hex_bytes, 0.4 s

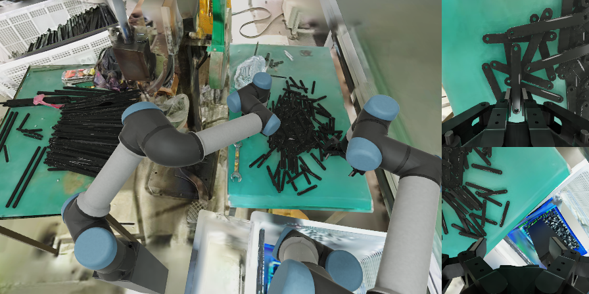R 410 787 432, 0 100 -3, 69 -2 -73, 85. L 167 1010 770, -1 100 -1, 97 1 -22, 12. Camera 1101, 1 84 54, 100 -1 0

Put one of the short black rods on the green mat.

8008008008008008000057FA7FF6927E7801801FFF
